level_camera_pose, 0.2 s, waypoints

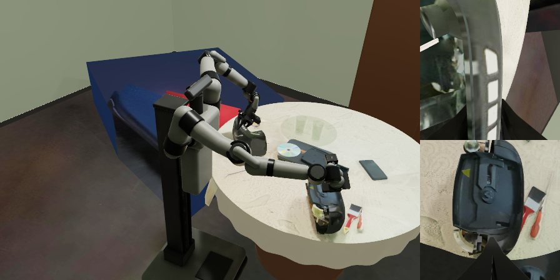R 484 1003 1133, 13 82 56, 99 -13 -3, 0. L 166 1125 1754, -49 77 -40, -76 -60 -22, 25. Base. Camera 1241, 0 56 83, 100 0 0
R621751533513582556599487497000 L542781689451577460424440478025 B500500500

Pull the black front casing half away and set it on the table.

R621751533513582556599486497000 L541782689450577460424439477000
